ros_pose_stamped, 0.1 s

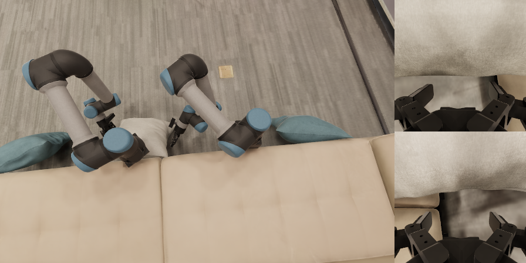R 90 126 122, -52 53 -67, 70 -17 -69, 85. L 192 538 118, -70 -26 -67, -71 16 68, 85. Camera -294 10 1534, 30 -5 -95, -15 -99 0
right_pose: {position: {x: 0.0897, y: 0.1258, z: 0.1224}, orientation: {x: -0.762, y: -0.503, z: 0.080, w: 0.400}}
right_gripper: {position: 0.0850}
left_pose: {position: {x: 0.1920, y: 0.5382, z: 0.1177}, orientation: {x: 0.626, y: -0.664, z: -0.161, w: 0.375}}
left_gripper: {position: 0.0850}

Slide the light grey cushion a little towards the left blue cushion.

right_pose: {position: {x: 0.0988, y: 0.1068, z: 0.1262}, orientation: {x: -0.753, y: -0.515, z: 0.083, w: 0.402}}
left_pose: {position: {x: 0.1814, y: 0.5170, z: 0.1223}, orientation: {x: 0.633, y: -0.652, z: -0.160, w: 0.385}}
left_gripper: {position: 0.0849}
